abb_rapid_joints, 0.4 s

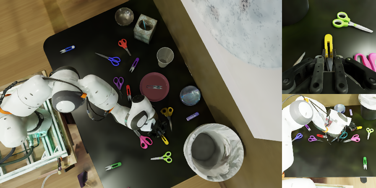R joints 11 66 -40 -97 -40 168 112, 635 -352 31, 16 -69 -71, -98 -21 -1, 19. Camera 559 -240 1414, 4 12 -99, 93 -37 -1
MoveAbsJ [11.4,65.5,-40.1,-97.3,-39.9,167.7,112.4], vmax, fine, tool0;
g_MoveTo 18.9;

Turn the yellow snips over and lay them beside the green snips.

MoveAbsJ [6.4,48.2,-32.4,-106.2,-39.9,156.8,91.3], vmax, fine, tool0;
g_MoveTo 0.2;
